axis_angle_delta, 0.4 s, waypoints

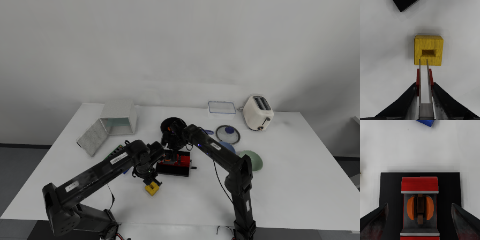R 333 63 114, 3 51 -86, 100 -7 -1, 68. L 176 143 143, 1 2 -100, -60 -80 -3, 17. Camera -80 8 824, 68 -1 -73, 3 -100 3

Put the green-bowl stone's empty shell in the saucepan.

right position: 0.1 0.1 -0.7; rotation: -0.98 0.15 -0.14 1.3; gripper: 6.7
left position: -0.3 -0.4 0.1; rotation: -0.58 0.61 -0.54 1.7; gripper: 1.3
